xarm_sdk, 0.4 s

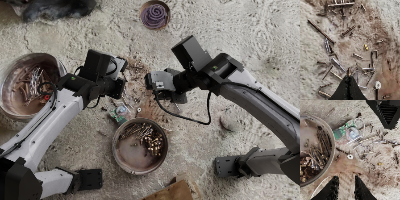R 250 -9 168, -8 66 -74, 100 6 -6, 20. L 319 112 95, 27 -38 -89, -48 -85 22, 3. Camera 85 27 794, 24 -2 -97, -9 -100 0
right.set_servo_cartesian([250.4, -9.3, 168.0, -175.6, -41.8, 90.7])
right.set_gripper_position(179)
left.set_servo_cartesian([319.5, 112.2, 94.8, 166.3, -24.0, -23.9])
left.set_gripper_position(24)

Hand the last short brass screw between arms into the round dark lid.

right.set_servo_cartesian([292.5, -11.0, 169.6, -175.7, -57.2, 97.4])
right.set_gripper_position(183)
left.set_servo_cartesian([320.0, 82.0, 118.9, 167.4, -42.5, -45.0])
left.set_gripper_position(0)
